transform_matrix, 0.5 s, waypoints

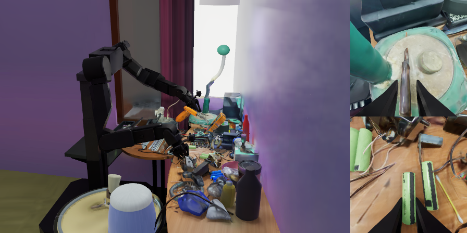R 463 -283 14, 54 -17 -83, -28 -96 1, 17. L 496 291 75, 68 -14 -72, -30 -95 -11, 27. Camera 570 -1825 810, -10 93 -34, 99 11 0
right matrix: 0.794 -0.284 0.537 0.463 -0.231 -0.959 -0.166 -0.283 0.562 0.008 -0.827 0.014; gripper: 0.017
left matrix: 0.663 -0.302 0.685 0.496 -0.290 -0.947 -0.137 0.291 0.690 -0.108 -0.716 0.075; gripper: 0.027

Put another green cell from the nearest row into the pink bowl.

right matrix: 0.801 -0.287 0.526 0.472 -0.240 -0.958 -0.157 -0.289 0.549 0.000 -0.836 0.092; gripper: 0.000
left matrix: 0.660 -0.306 0.686 0.469 -0.294 -0.946 -0.140 0.297 0.691 -0.109 -0.714 0.135; gripper: 0.036
